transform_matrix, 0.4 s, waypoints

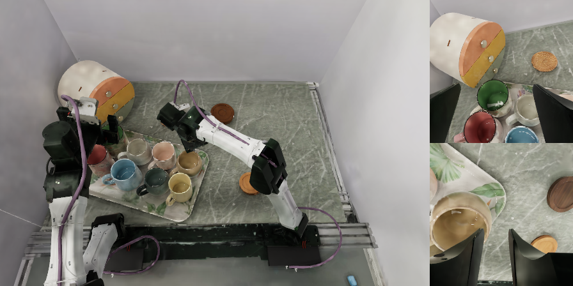R 303 33 147, 48 -5 -88, 35 -91 24, 30. L 283 320 332, 99 -5 -15, -8 -98 -16, 92. Camera -177 5 958, 51 -4 -86, -2 -100 4
right matrix: 0.805 0.349 0.481 0.303 0.420 -0.906 -0.046 0.033 0.419 0.239 -0.876 0.147; gripper: 0.030
left matrix: 0.140 -0.080 0.987 0.283 -0.175 -0.983 -0.055 0.320 0.975 -0.165 -0.151 0.332; gripper: 0.092

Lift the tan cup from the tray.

right matrix: 0.774 0.366 0.517 0.294 0.465 -0.883 -0.070 0.030 0.431 0.295 -0.853 0.149
left matrix: 0.139 -0.080 0.987 0.283 -0.174 -0.983 -0.056 0.319 0.975 -0.164 -0.150 0.333
